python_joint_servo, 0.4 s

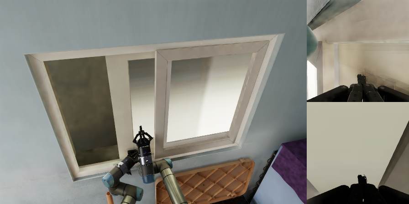R joints 96 -48 44 -219 -95 -3, 786 -123 891, 74 0 67, 0 100 0, 0. L joints 58 -52 57 -186 -111 1, 788 -126 689, 62 -79 0, 79 62 0, 0. Camera -128 26 1750, 79 -20 -58, -24 -97 0
right.servo_j([1.677, -0.841, 0.767, -3.818, -1.660, -0.061])
right.gripper.move(0.000)
left.servo_j([1.009, -0.899, 0.990, -3.245, -1.930, 0.013])
left.gripper.move(0.000)

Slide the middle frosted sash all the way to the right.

right.servo_j([1.692, -0.827, 0.753, -3.816, -1.670, -0.071])
left.servo_j([1.024, -0.908, 1.009, -3.253, -1.941, 0.012])
